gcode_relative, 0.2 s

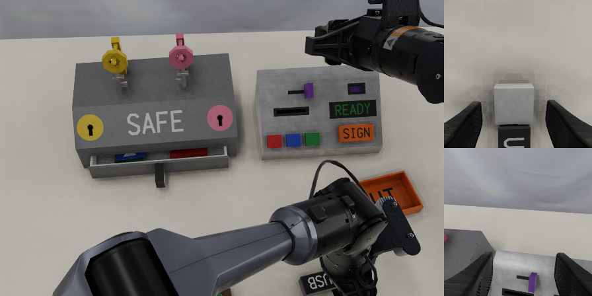R 474 -139 251, 79 27 -55, 20 -96 -19, 49. L 220 -148 25, 4 -18 -98, -98 -21 0, 53. Camera -16 37 729, 55 -2 -84, -4 -100 0

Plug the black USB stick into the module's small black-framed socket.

T1 G91 G1 X0.0 Y0.0 Z0.0 A0.0 B0.0 C0.0 S49.5
T2 G91 G1 X0.4 Y-1.5 Z-5.1 A0.0 B0.0 C0.0 S53.6
